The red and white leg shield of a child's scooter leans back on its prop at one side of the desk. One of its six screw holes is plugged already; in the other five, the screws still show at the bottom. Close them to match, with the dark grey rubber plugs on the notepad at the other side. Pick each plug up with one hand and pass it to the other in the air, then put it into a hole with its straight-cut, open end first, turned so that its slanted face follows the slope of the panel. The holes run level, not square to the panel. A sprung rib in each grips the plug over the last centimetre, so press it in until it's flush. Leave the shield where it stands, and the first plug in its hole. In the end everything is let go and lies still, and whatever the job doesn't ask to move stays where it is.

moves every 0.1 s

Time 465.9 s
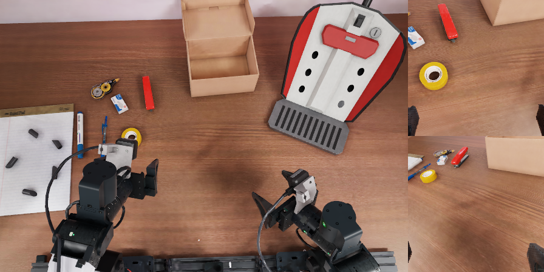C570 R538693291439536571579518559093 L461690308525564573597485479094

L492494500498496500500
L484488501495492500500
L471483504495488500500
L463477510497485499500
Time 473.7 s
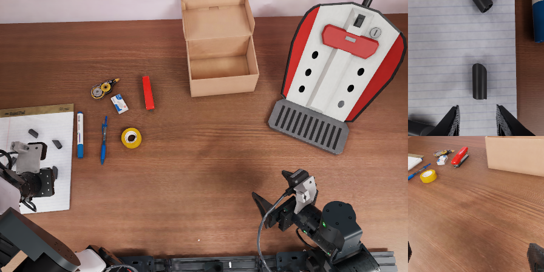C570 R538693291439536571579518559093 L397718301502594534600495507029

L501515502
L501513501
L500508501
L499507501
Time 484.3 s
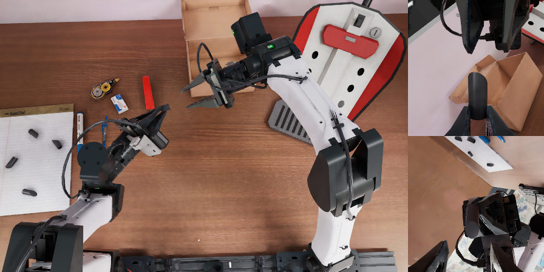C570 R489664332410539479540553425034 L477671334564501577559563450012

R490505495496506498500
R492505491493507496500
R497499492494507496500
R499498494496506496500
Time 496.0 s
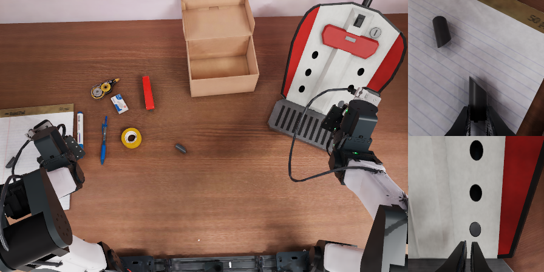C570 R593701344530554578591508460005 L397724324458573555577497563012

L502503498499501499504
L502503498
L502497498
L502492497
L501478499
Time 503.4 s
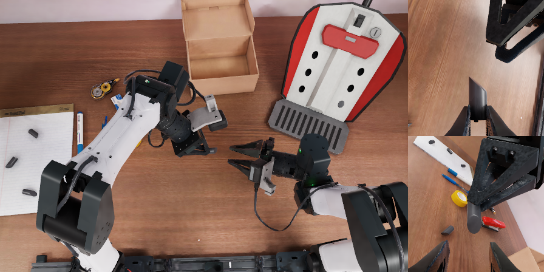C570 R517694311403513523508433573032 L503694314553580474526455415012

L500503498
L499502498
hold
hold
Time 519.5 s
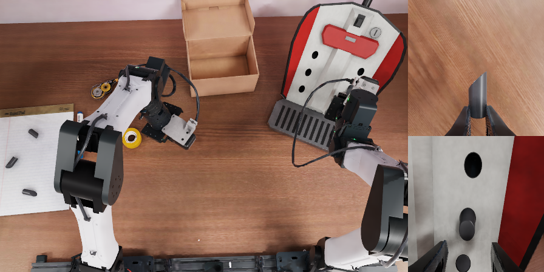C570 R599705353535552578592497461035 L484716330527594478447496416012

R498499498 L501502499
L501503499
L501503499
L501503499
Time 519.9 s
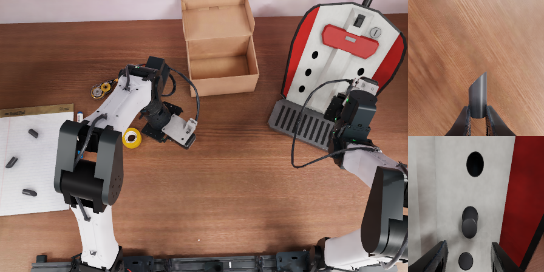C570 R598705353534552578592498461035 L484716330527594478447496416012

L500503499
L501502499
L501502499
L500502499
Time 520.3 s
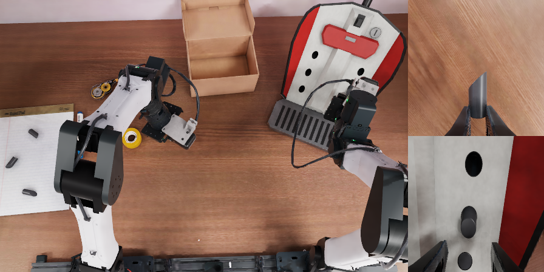C570 R598705353535552578592497461035 L484716330527594478447496416012

L501502499
R501505501500499500471 L501502499
R501510502500499500471 L500502499
R502514503499499500488 L500502499
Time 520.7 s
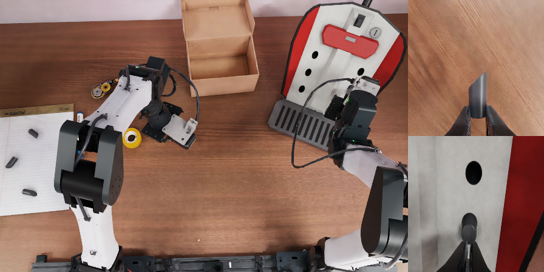C570 R599703354535548580592498461004 L485716330527594478446496416012

R503520503496499500500 L500502499
R503521504495499501500
R504516506496499500500
R505509510
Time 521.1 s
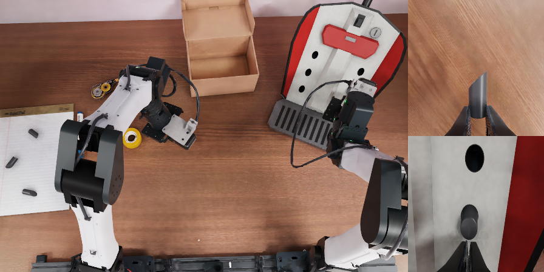C570 R599708354535551579592498461003 L485716330527594478446495416012

R506505513
R505502512
R505503512
R506504512
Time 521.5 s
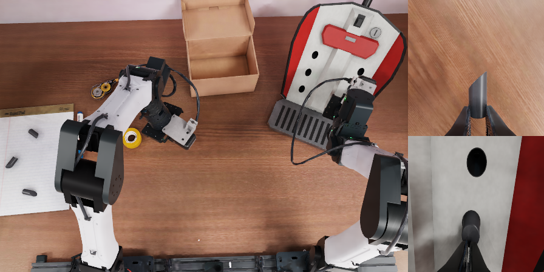C570 R599708356535551579592498461003 L485716330527594478446495416012

R507504512
R507504511
R506504510
R505505510
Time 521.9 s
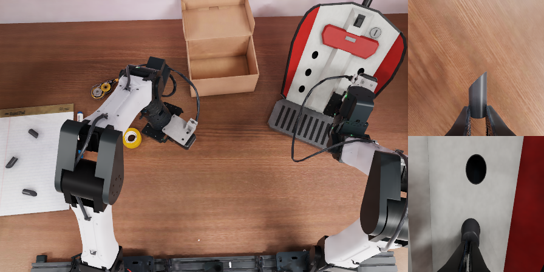C570 R600707358535550579592498460003 L485716330527594478446495416012

R505505509
R505505508
R505505507
R505505507
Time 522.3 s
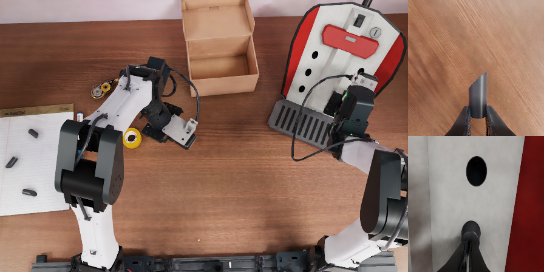C570 R600707358536550579592498460003 L485716330527594478446495416012

R505505507
R504505504
R502506501
R501506500
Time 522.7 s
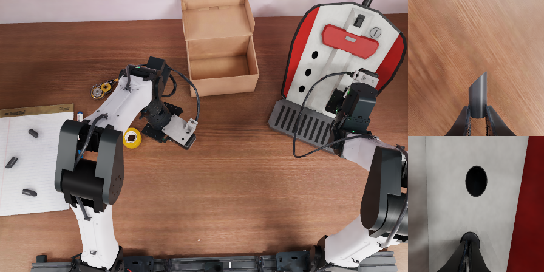C570 R601707360535550579592497461003 L485716330527594478446495416012

R501506499
R501506499
R501506499
R501506499
R501506499
R501506499
R500506499
R500506499
R499503495 L501495500503500497500
R497500491 L502490500505499495500
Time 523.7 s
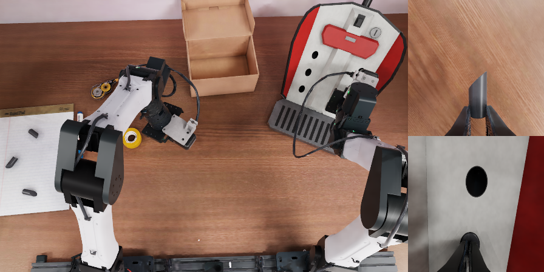C570 R601707360535550579592497461003 L485717329527593477447495416012

R494496484498501501530 L506481499509499490500
R491492478499501501530 L510469501513500486500
R483483472498496505514 L515463502515500484500
R477472470499491509500 L517466502515501484500
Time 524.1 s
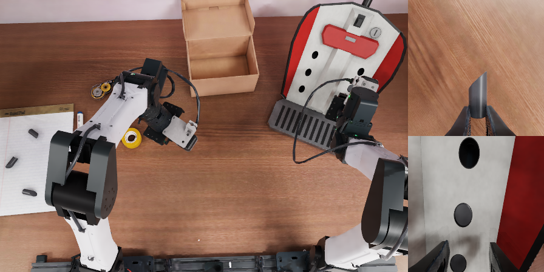C570 R599707353533557575593496463032 L489711329539591488447511416012

R476467475501490510500 L514475500511501486500
R471469477502488512500 L515478498509502487500
R468478474499487513500 L518479498510502486500
R469481476500488513500 L517479498510502487500
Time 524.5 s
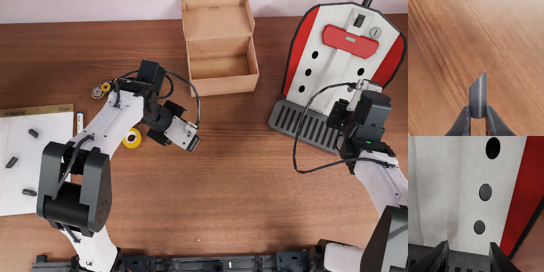C570 R592699344517563575596505474032 L493706330550586496449525418012

R466480477501487513500 L518478497510503487500
R464482474499487514500 L521478497510503486500
R466483476499488513500 L521480496509503487500
R465480478500487513500 L521480494508504486500
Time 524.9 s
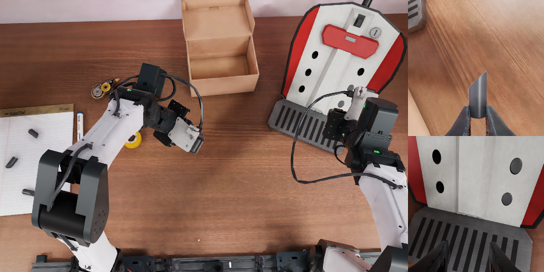C570 R582695335500570572597516485032 L499703331560580502451539423012

R463478478500487514500 L522481495508504486500
R465476482501488513500 L520482494508503487500
R464473484503487513500 L522482494507504487500
R461474482502486513500 L522482493507504486500
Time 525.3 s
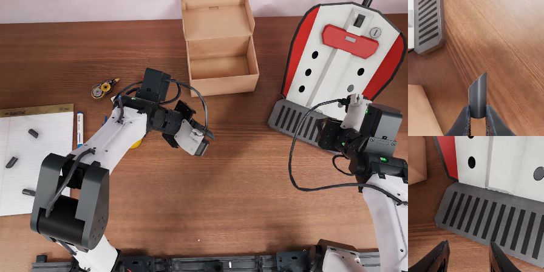C570 R573692327483573566596529494032 L506700331570571506453552429012

R463477483502487512500 L521482494507504487500
R460477483502486513500 L520484492506505487500
R457478481500486514500 L522483493506506486500
R459480482500487513500 L520484493506505488500
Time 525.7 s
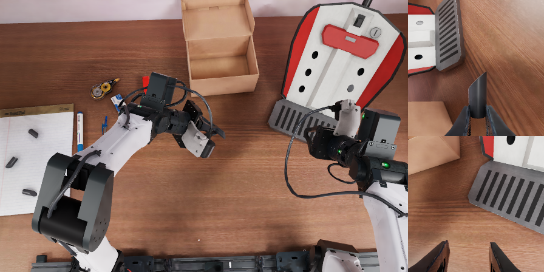C570 R563689320466573559592540504032 L513697331579561508457564437012

R458481483501487513500 L520486492505506488500
R455483482500486515500 L521489492504506488500
R458485482499488514500 L519491492503506489500
R458492487499490512500 L521496491503508488500
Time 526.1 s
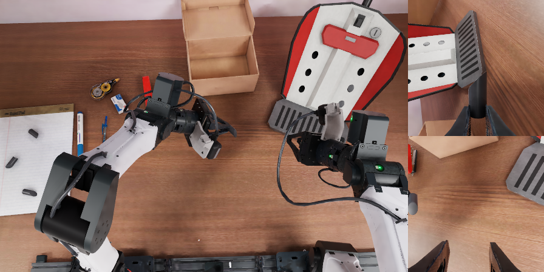C570 R551686315450570552585550514032 L520693331587549508462575446012

R460497492500493510500 L521500491502508488500
R468500494499496508500 L517502490500507491500
R478509494497499506500 L517502489500508491500
R485511497497500504500 L518500492502508491500
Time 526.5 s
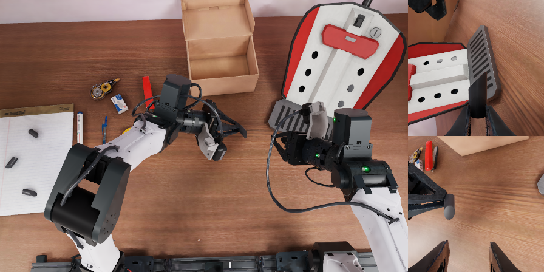C570 R542685315443565550581555520032 L526692330592539503467583455012

R488513498497501502500 L517501492501508491500
R491512497497501501500 L514502491499506494500
R494510497497501501500 L512501493499504496500
R496509497 L510500495499502497500
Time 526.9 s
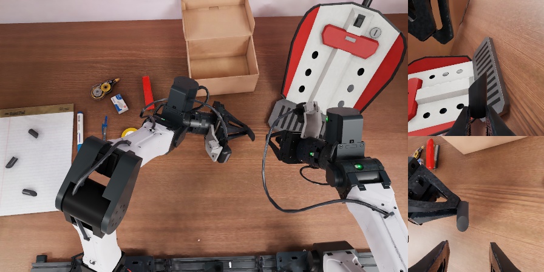C570 R540687316442565549580557519032 L531693328595533498470586459012

R496509497 L510500497
R496508496 L509501497499501499500
R495508496 L509501498
R496508495 L508499500500501499500
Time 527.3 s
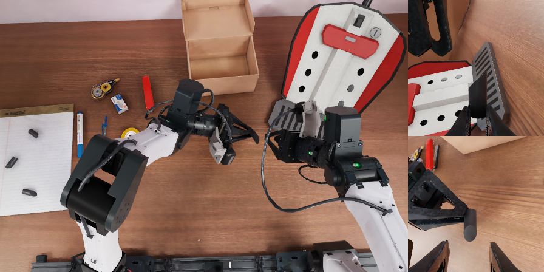C570 R540687317442565548580557519032 L534694327595532496469585458012

R497507495 L505497502
R497507495 L504495503
R497507495 L503493504
R497507495 L503493503
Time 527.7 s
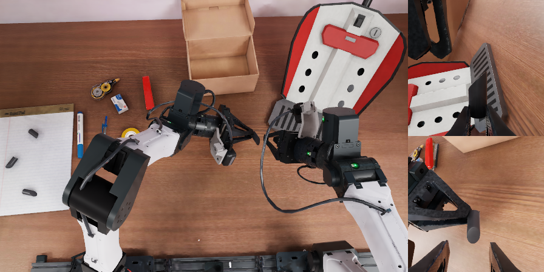C570 R539688316442566548580557519032 L534695327595532495469585458012

R499504496 L503493503
L503494503
R500498499 L502495503
R499498499 L501496502
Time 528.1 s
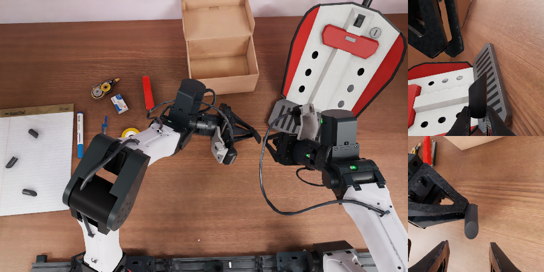C570 R539689315442566548580557518032 L535693327595531496470586458012

L501498501
hold
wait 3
R498503502500501504500
R496506504499502509500
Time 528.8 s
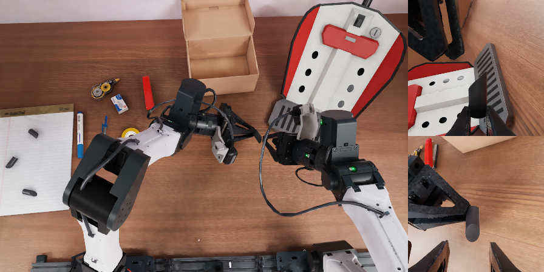C570 R539689316442564550579558519032 L535693327595531496470586459012

R495510503497502513500
R493511501495502516500
R495509499494501512500
R494507498494500508500
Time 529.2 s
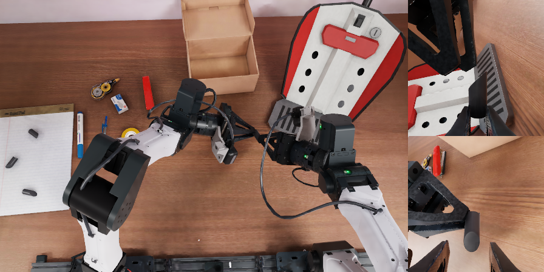C570 R537692317436558551573566517032 L535693327595531496470586459012

R494505501496500505500
R494507502497500504500
R495508501497499503500
R494509501496499502500
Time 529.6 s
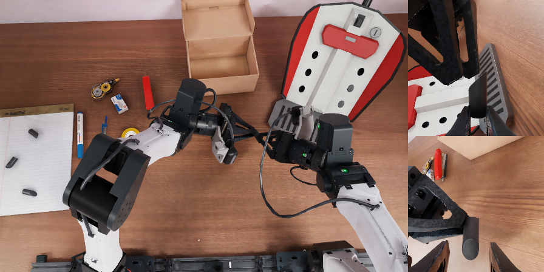C570 R536693319435556551572568515032 L535693327595531496470586459012

R493508501497499501500
R494506500497499501500
R497505500
R500505500
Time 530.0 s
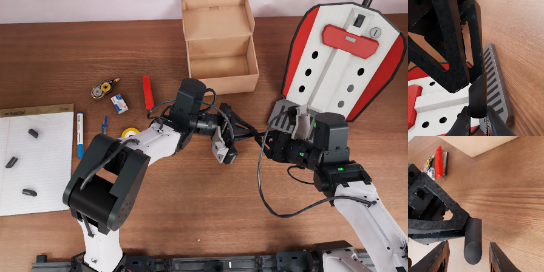C570 R534694319434556550571569515032 L535693327595531496470586459012

R500504500
R500504500
R500503500
R500503500
hold
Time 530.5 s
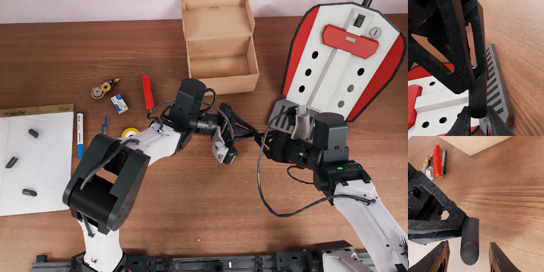C570 R534694319435557549571569514032 L535693327595531496470586459012

hold
hold
hold
R500499500500500501474
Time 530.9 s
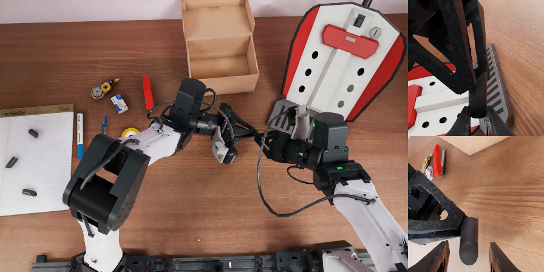C570 R534695319435557549571569514025 L535693327595531496470586459012

R500499500500500501474
R500499500500500500490
R500499500500500500495
R500499501500500500495
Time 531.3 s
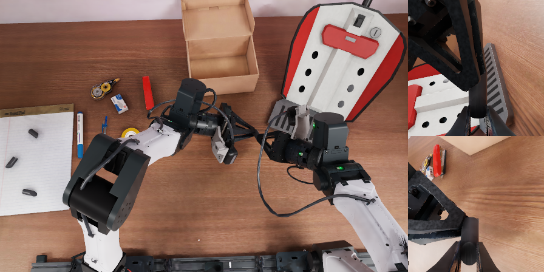C570 R534695319434557549571569514013 L535693327595531496470586459012

R500499500500500500495
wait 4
L500499500500499500523
L500499500500499500523
L499500500500500500513
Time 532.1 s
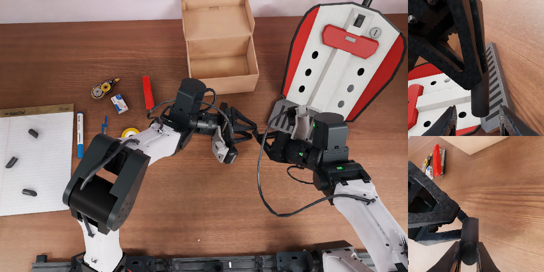C570 R534695319434557549571569514013 L535693328595531496471586459034

hold
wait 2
R502497499 L493499499
R504495498 L487497500
R509489494 L477494500
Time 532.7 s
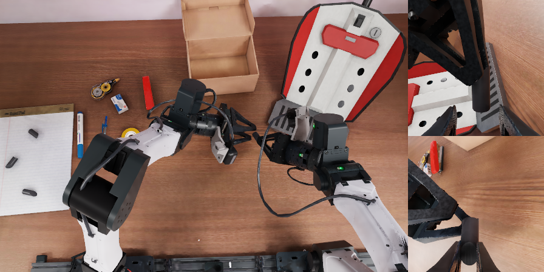C570 R535696317435559547571569511013 L534694327595532496469585457034

R515481491503499501490 L469488501
R515478495506499499490 L465486499498496500494
R512479501509499497490 L466488495493491501494
R510484504508500495490 L467494490487488503500
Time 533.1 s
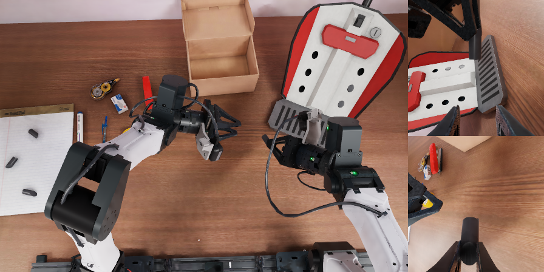C570 R540692315436560549572569509013 L524689328594533501471584453029

R512488505507502494490 L467501490481484505500
R515489507507503493490 L467505492479482506500
R517490509507504492490 L466507493478481506500
R518491510506504492490 L466507493478480506500
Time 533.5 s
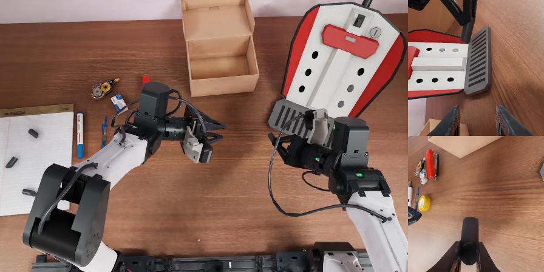C570 R543690315440561552575566509013 L514689326592539510477572434029

R518492510506504492490 L466508493478480505500
R518492510506504491490 L466508493478479505500
R518493510506504491490 L466509493478479504500
R518492511506505491490 L466509493479479504500
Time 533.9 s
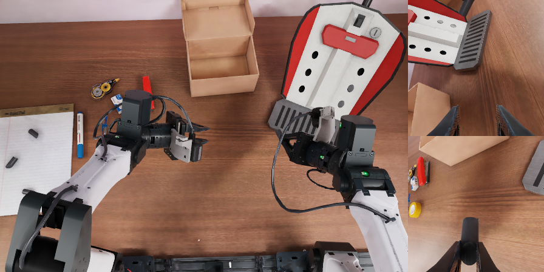C570 R548690317446563556579561507013 L504689325587546519489556418029

R518492511505505491490 L466509492479479503500
R518493510505505491490 L466510492479479503500
R519493511505505491490 L466510492479479503500
R519494511505505491490 L467510492479479502500
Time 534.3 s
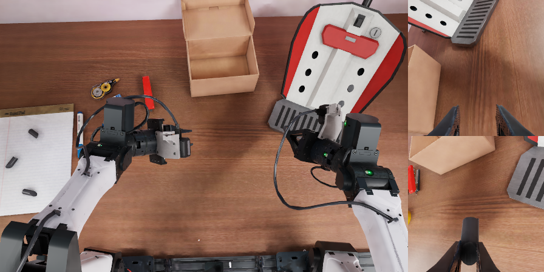C570 R552689319453565560582557504013 L493690323581553527505539408029

R519493511505505491490 L467510491479479502500
R519495511505505491490 L467511491479478501500
R519495511504505491490 L467511491480478501500
R519495512504505491490 L467512490480478501500
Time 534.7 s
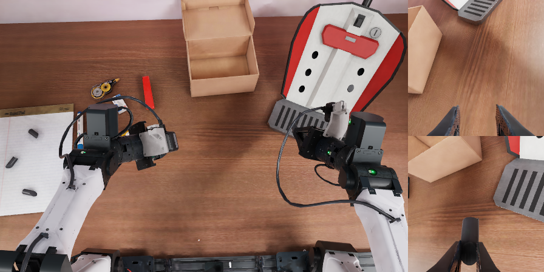C570 R556689321459566563586552501013 L483690321573560533525521406029

R519494513505505491490 L467512490480479500500
R519495512504505491490 L467511490481479500500
R520495513504505490490 L468511490481479500500
R520495513505505490490 L468508491482478500500
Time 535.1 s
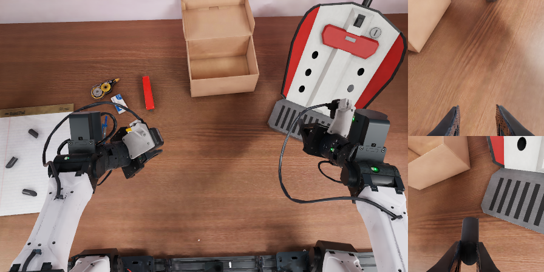C570 R560689324466567566588547498013 L472693318566567535545502411029

R520495513505505490490 L468507492483478499500
R520495513504505491490 L468505494484478499500
R520495513504505491490 L468504494485478499500
R520494514504505491490 L468501496485478500500
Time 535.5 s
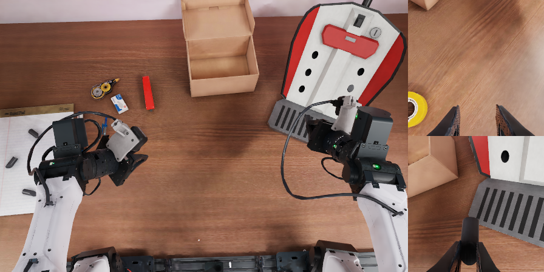C570 R565689326473568569591542494013 L462696313558573535564485425029

R519494513504505490490 L467499497486478500500
R520494513504506490490 L467498498487478500500
R520494513505506490490 L467499497487478499500
R521494513504506491490 L467499497487478499500
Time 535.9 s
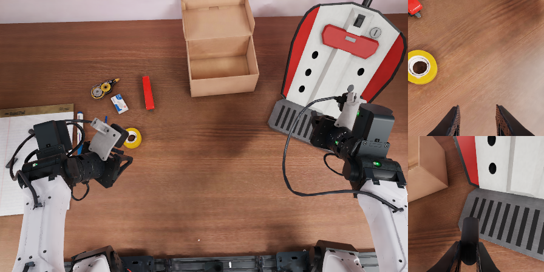C570 R568688329480567571593537491013 L452696310551578535579474444029

R521496512504506491490 L467500497487478499500
R521496513503506491490 L467502496486478499500
R520495512503505490490 L467503495485478499500
R520496512503506490490 L466504495485477499500
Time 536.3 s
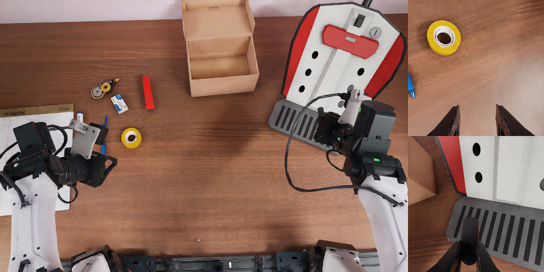C570 R572689332487567573594531487013 L443696308544583534588466468029

R521494513504506490490 L466504495485477499500
R521495513504506490490 L466504494485477498500
R521495512503506491490 L466504493485477498500
R521495512503506491490 L466504493485477498500
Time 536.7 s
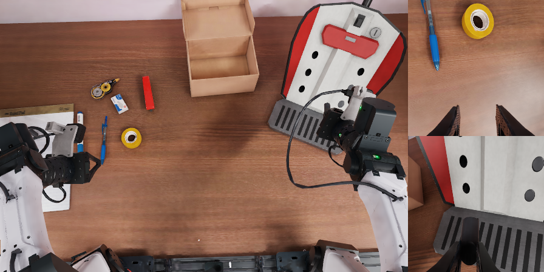C570 R577689335495566575595526483013 L433697305538587531592461495029

R521495513503506490490 L467505493485477498500
R520495513503506490490 L466505493485477498500
R521495512503506490490 L466505492485477498500
R521495512503506490490 L466505491485477499500
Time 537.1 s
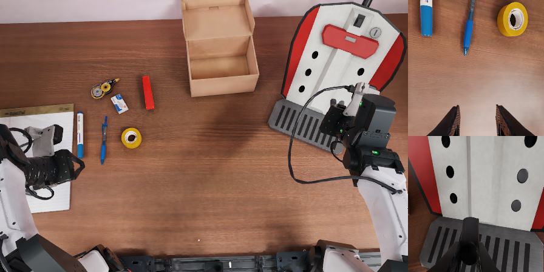C570 R581690338502565576596521479013 L423698302534590527589460522029

R521495512503506490490 L466506491485477499500
R521495512503506491490 L466506490485476498500
R521495512503507491490 L466506490484476498500
R520495512503507491490 L466507489484476498500
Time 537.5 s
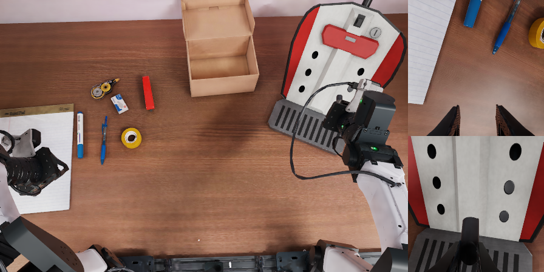C570 R585690341510563577596516475013 L414699299531593521580463548029

R520495512503507490490 L466507490484476499500
R520496512503507490490 L466507489484476498500
R520496512502506490490 L466508488484476498500
R519497512502506491490 L465508488484476498500
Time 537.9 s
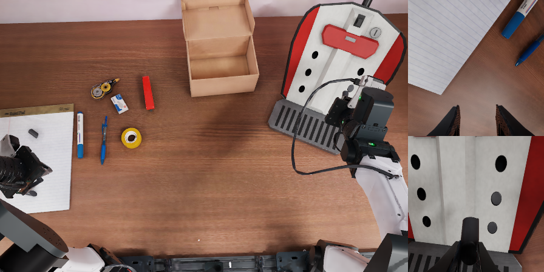C570 R589691344517561577595510471013 L404700296529595514565470570029

R519496512502506491490 L466509487484476499500
R519496512502507491490 L466509487484476499500
R519497512502507490490 L466509487484476499500
R519497512503507490490 L465510487484475498500
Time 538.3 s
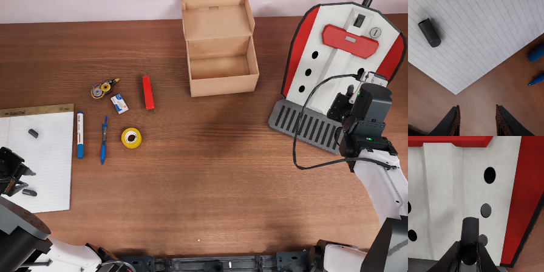C570 R593692348525558578594505466013 L395701294529595508545479587029

R518498512502507490490 L466511486483475498500
R517500512501506492490 L465514486483476498500
R517501513501505493490 L464515486483477499500
R515500513501503494490 L467520488488484500500
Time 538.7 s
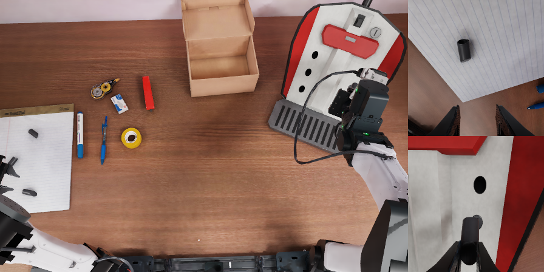C570 R596694351530556577593501462013 L385704292530595501524491597029

R512499511501502495490 L473523489492490500500
R512498509501502496490 L479523490495495500500
R511497507501502496490 L483519492496498500500
R511498509501502496490 L489516495497499500500
